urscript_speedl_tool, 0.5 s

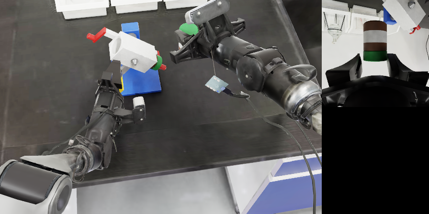R 61 554 535, -47 40 78, -86 0 -52, 40. L -107 683 532, 16 -4 99, 4 -100 -5, 28. Camera 819, 0 85 53, 100 0 0

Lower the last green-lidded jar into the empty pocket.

speedl(in_tool([0.000, 0.000, 0.000, 0.00, 0.00, 0.00]), a=5) # right
rq_move(255) # right
speedl(in_tool([0.000, -0.002, 0.000, 0.00, 0.00, 0.01]), a=5) # left
rq_move(173) # left
